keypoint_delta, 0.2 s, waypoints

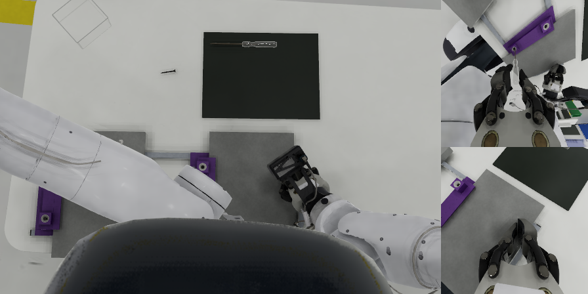R 132 1019 140, -42 66 62, 82 -1 57, 0. L -39 887 33, 1 100 0, 58 -1 82, 12. Camera 1062, 0 98 18, 100 0 0

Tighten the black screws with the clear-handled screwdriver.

R501502498500502498500502498 L500502498496500494504500505
